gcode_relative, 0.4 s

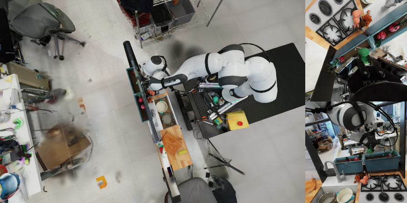R 736 -304 352, 40 0 -92, 47 86 21, 28. Camera 721 45 1360, -4 -15 -99, -96 27 0

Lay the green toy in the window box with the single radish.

G91 G1 X12.1 Y-0.4 Z-34.5 A-0.3 B-0.3 C0.3 S0.0
